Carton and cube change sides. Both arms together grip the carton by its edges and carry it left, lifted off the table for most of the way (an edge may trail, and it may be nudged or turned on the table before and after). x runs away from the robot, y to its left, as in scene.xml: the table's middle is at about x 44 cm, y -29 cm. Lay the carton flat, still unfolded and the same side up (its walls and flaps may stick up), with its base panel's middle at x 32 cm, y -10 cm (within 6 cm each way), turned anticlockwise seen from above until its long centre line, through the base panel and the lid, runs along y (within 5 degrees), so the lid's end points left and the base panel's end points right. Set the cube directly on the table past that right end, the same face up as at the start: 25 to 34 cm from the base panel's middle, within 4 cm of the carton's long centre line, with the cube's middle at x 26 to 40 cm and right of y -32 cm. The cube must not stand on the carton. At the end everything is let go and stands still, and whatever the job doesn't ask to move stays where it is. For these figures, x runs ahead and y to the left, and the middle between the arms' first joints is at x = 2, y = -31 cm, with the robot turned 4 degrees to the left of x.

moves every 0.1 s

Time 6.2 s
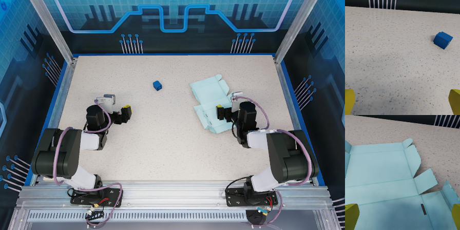C560 R562716387488545588598493517093 L435718386526538589597485478093

R502499501499499499500 L511500503497498499500
R505499502498499499500 L522499505495496498500
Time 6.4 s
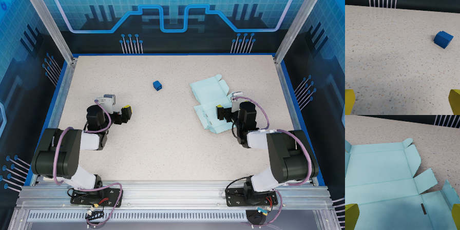C560 R562717387488546588598493517093 L436719386525539588597485479093

R508497504496498498491 L540498510491494496491
R510494507496496497491 L551494516489491494491
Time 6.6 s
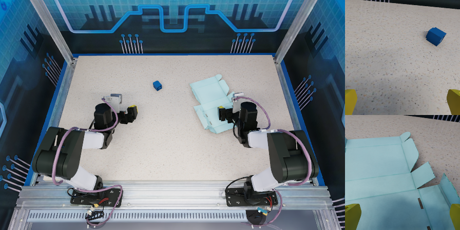C560 R564718387489550586598493516087 L445719387526542587596483479087

R510488511496494497488 L556494520486487492488
R510485512496493497493 L557500519482483491492
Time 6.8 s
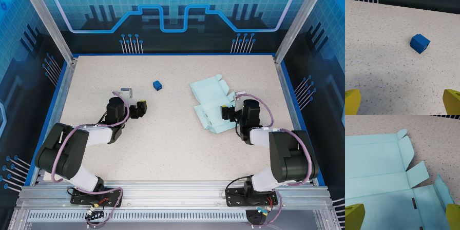C560 R566718388489552584598492517080 L457716391526545585596478482080

R511485512494492496488 L556507516479482491489
R513486511492491495491 L555510514478481491493
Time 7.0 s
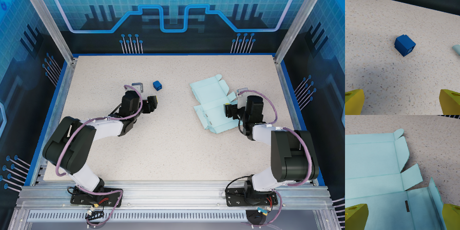C560 R569717390489555582598491519072 L469715394524551582595471489073

R513487510492490495487 L554511513479482491489
R513490508491490494491 L555511512479482491493
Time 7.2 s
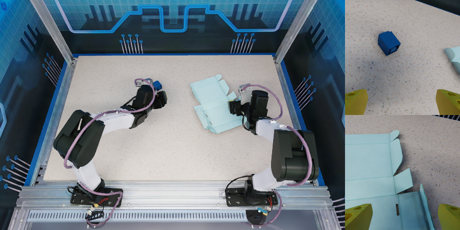C560 R572714392488558580597489522064 L480715398522557579594466498066

R511496505490490495488 L556511510480484490489
R509500504490491495493 L558511510481485490493
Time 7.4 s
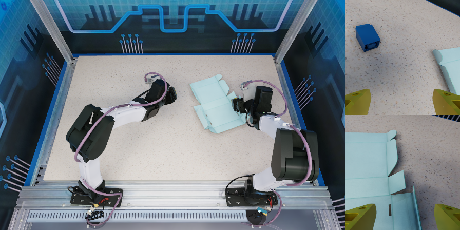C560 R575712394488561578596487525057 L491715401522562576591460506060

R508505504490491496491 L557514509482486490489
R507506503491492496494 L557518508482487490493
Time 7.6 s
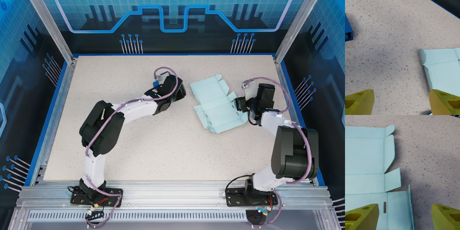C560 R577713394487565575595486528051 L503715404523565572588454514053

R506505503492493497493 L549523505484489491492
R506503504494494497500 L542526503486490493495
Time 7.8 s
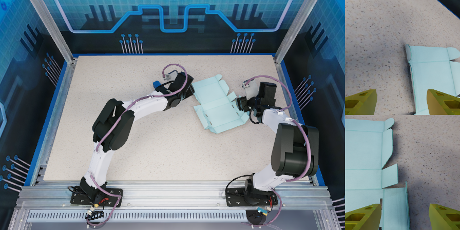C560 R578714395487568572594485531047 L512717406524568569584450521048

R504503504496494498500 L529525500488492495495
R503503504497495499500 L522521499491494497500
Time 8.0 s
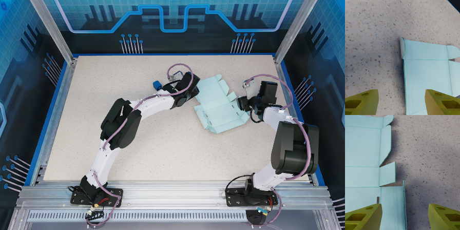C560 R579715395487570570593485532046 L517720407523570567582448526045

R501501503498496500500 L511514496493496499500
R499498504499497500500 L505509496495498500500
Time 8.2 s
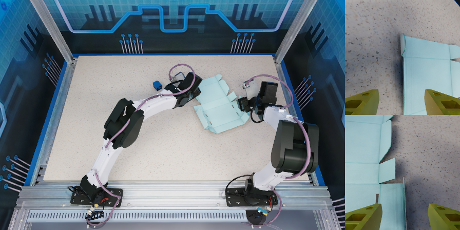C560 R580716395487571569593485533046 L518721406523572566581448529045

R499496504500497501500 L503506496497499500500
R499495505 L503506497
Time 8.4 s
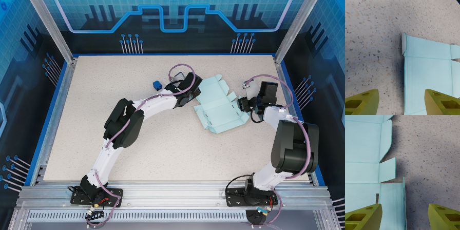C560 R579716394487571569593485534046 L518722406522572565580448530045

R499495505 L503505497
R499495505 L503505497
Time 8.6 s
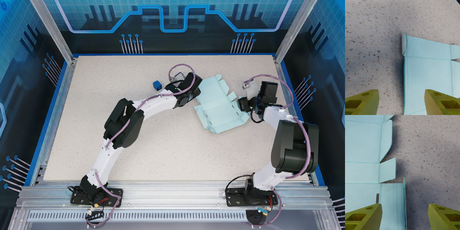C560 R579716395486571569593485534046 L518722406522572565580448530045

R499495505 L503505497
R499496505 L503505497
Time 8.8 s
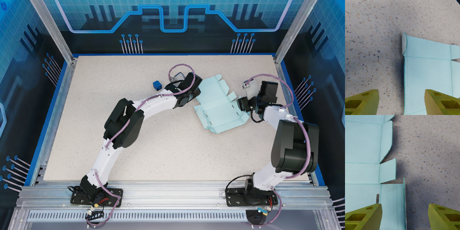C560 R579716395486571569593485534046 L518722406522572565580448530045

R499496504 L503505497
R499498502 L503505497
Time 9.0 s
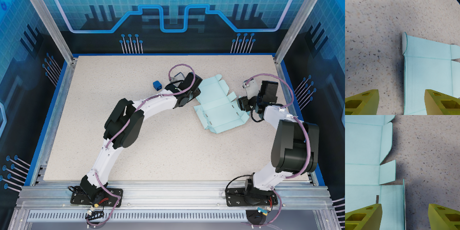C560 R579716395486571569593485535046 L518722406522572565580448530045

R499498502 L503505498
R499498502 L502504498
